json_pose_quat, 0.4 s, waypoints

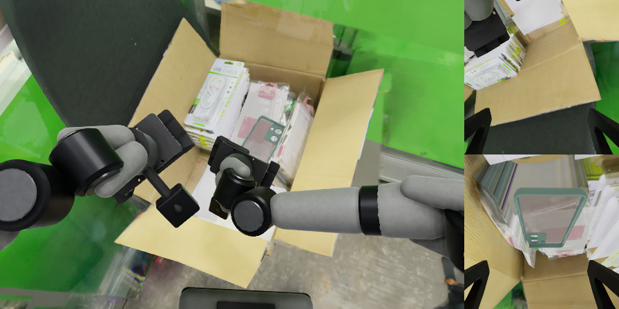R 439 8 250, 55 -27 -79, 45 89 0, 89. L 356 162 431, 30 1 -95, -63 75 -19, 89. Camera 154 15 936, 39 4 -92, 5 -100 -3
{"right": {"position": [0.439, 0.008, 0.250], "rotation": [0.314, 0.219, 0.921, -0.074], "gripper": 0.089}, "left": {"position": [0.356, 0.162, 0.431], "rotation": [0.146, -0.349, 0.924, -0.049], "gripper": 0.089}}

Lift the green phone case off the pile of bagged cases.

{"right": {"position": [0.445, 0.024, 0.224], "rotation": [0.346, 0.222, 0.908, -0.084]}}
